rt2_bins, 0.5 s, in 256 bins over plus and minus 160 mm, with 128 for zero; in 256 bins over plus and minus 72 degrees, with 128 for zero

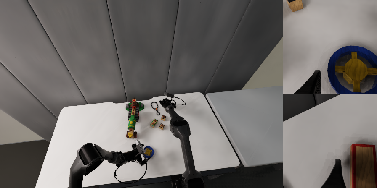R 615 -330 27, 52 -33 -79, -54 -84 0, 54. L 223 -79 45, 30 -74 -60, -93 -37 -1, 90. Camera -75 -47 1007, 65 -4 -76, -9 -100 -3

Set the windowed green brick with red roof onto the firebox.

0 128 128 128 128 128 128 118 128 128 128 128 128 128 21
